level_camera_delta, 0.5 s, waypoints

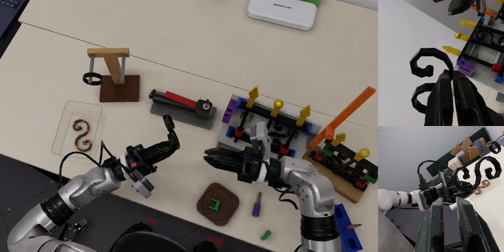R 41 675 194, -97 -2 23, 18 58 80, 14. L -35 719 228, 90 -27 34, 39 85 -35, 4. Camera 922, 0 93 36, 100 0 0

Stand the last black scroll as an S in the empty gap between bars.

R502494501501500502501 L524480453543539519496
